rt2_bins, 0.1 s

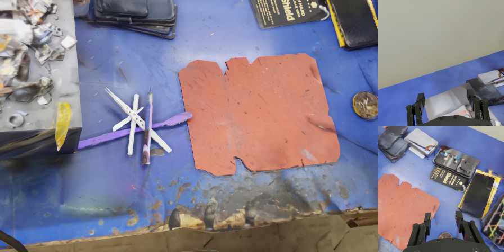R 462 -276 201, 55 47 -69, 63 -77 -2, 41. L 460 334 317, 93 -24 -27, -25 -97 0, 72. Camera 145 215 720, 30 -26 -92, -7 -96 26

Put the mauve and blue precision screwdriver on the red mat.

0 125 146 128 119 136 157 177 128 128 128 128 128 128 0
